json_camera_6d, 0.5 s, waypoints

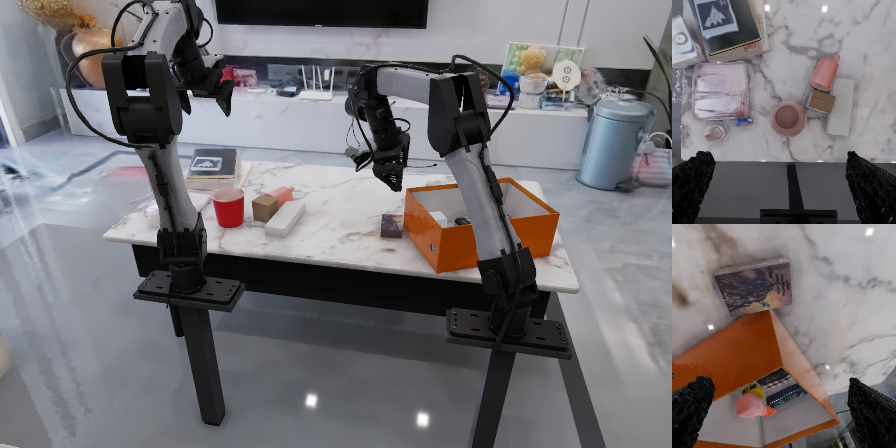R 151 -115 1132, 34 75 57, 24 -65 72, 94. L -290 -258 1074, 9 58 81, 98 10 -18, 94. Camera 602, 0 -87 -49
{"right": {"position": [0.151, -0.115, 1.132], "rotation": [-0.907, 0.108, 0.407, 0.244, -0.654, 0.716], "gripper": 0.094}, "left": {"position": [-0.290, -0.258, 1.074], "rotation": [0.183, -0.809, 0.559, 0.979, 0.100, -0.176], "gripper": 0.094}}

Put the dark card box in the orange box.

{"right": {"position": [0.127, -0.073, 1.162], "rotation": [-0.954, 0.297, 0.033, -0.124, -0.495, 0.860], "gripper": 0.094}, "left": {"position": [-0.290, -0.258, 1.073], "rotation": [0.183, -0.809, 0.559, 0.979, 0.100, -0.176], "gripper": 0.094}}
